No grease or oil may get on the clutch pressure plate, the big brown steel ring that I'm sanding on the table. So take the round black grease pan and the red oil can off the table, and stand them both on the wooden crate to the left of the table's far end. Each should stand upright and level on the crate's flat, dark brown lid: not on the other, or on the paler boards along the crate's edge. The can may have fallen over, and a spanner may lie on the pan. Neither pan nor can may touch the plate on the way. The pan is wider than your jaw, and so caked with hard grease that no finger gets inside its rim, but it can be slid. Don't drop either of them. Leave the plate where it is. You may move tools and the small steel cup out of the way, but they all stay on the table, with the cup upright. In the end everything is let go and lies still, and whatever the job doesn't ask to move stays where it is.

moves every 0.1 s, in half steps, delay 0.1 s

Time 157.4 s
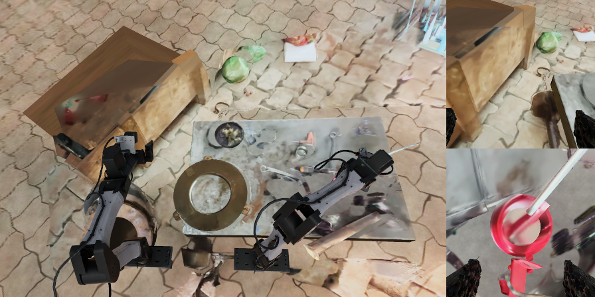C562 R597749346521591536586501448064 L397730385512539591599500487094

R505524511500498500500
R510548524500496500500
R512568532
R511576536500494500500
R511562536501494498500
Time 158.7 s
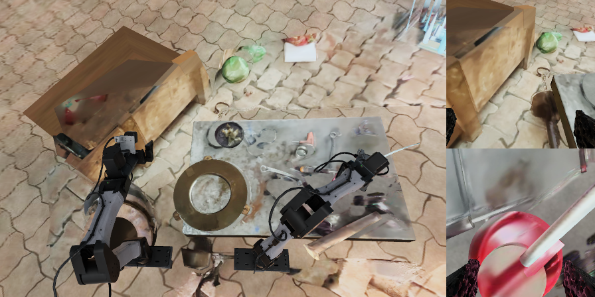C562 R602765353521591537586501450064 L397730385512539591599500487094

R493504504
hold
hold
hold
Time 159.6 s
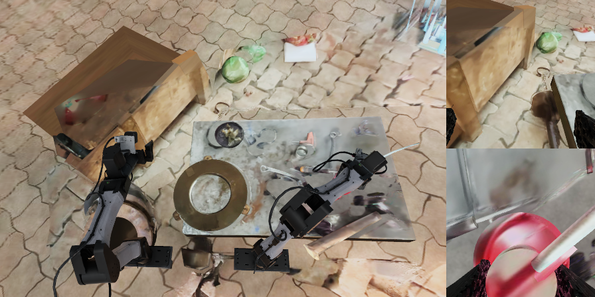C562 R601765353520591537587501450049 L397730385512539591599500487094

R500498500500500500460
R500498500500500500460
R502470501501500498490
R505442505505498497490
R504400509507496494490
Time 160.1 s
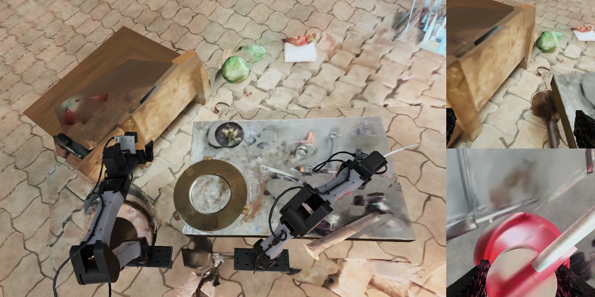C562 R600765353520591536587501450049 L397730385512539591599500487094

R504358516508492490490
R480348534511470487490
R444360547512448489490
R400402554507428494490
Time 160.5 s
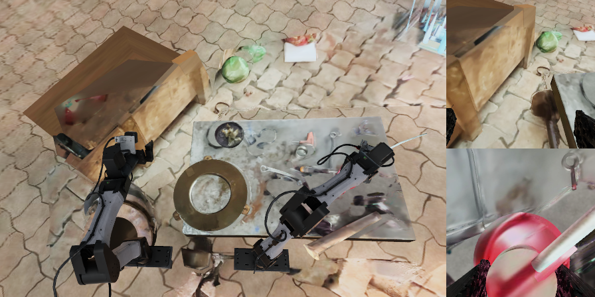C562 R601751355521590538589499454049 L397730385512539591599500487094

R374426558506416499490
R360438566506410499490
R354436569510408498490
R346438579514410497490
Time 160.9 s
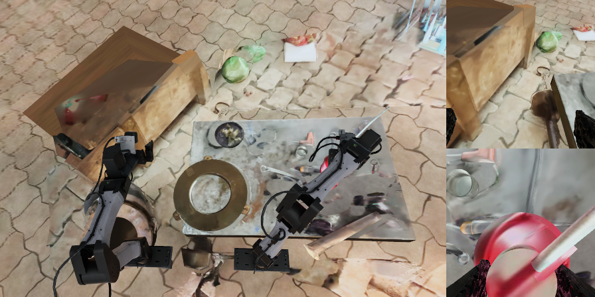C562 R581746366502592540600500495049 L397730385512539591599500487094

R339446581514412499490
R334454580515412501490
R336458580513412501490
R342466576511414503490
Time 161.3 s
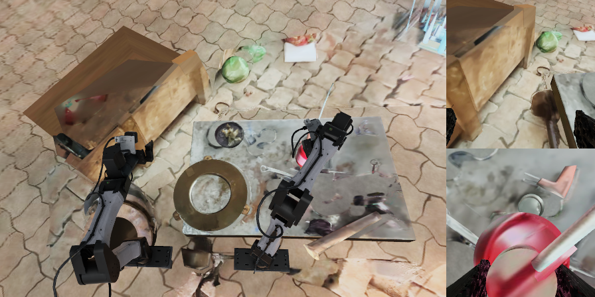C562 R556743379485591538593499537049 L397730385512539591599500487094

R345472571509414504490
R347494565510420506490
R348512560508426508490
R368530549508442508490
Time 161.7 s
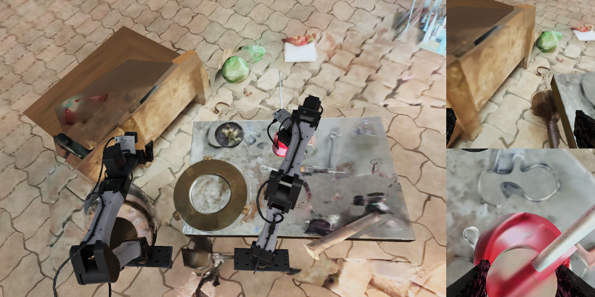C562 R533746392472591529570498571049 L397730385512539591599500487094

R390538546508456508490
R424536535510470508490
R450542531513478509490
R473538523513486509490
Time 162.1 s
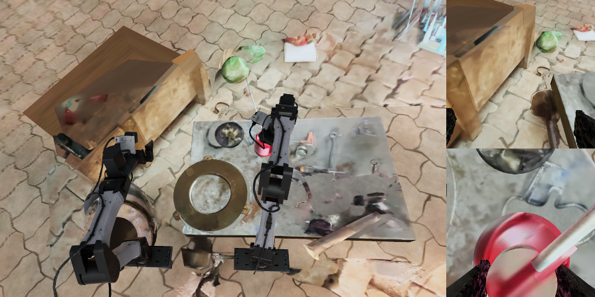C562 R519755396467592522557501582049 L397730385512539591599500487094

R484530518513490509490
R488520517512492507490
R487514515512492507490
R488508511510492508490
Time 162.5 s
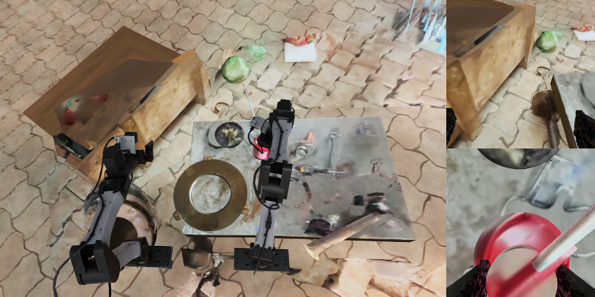C562 R518764397467592521556501583049 L397730385512539591599500487094

R489502507506494507490
R490500502504494507490
R491504498501494506490
R491504498501494506490
